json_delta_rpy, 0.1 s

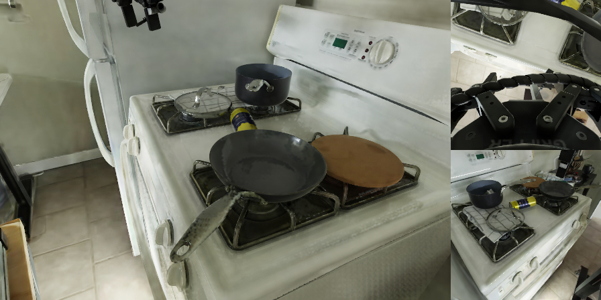R 441 177 269, 16 -3 -99, 13 -99 5, 83. Camera 234 -372 351, 51 68 -53, 81 -59 3

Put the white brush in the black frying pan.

{"arm": {"position": {"x": 10.9, "y": 0.1, "z": -2.8}, "rotation": {"roll": -0.1, "pitch": -0.3, "yaw": -1.0}}}
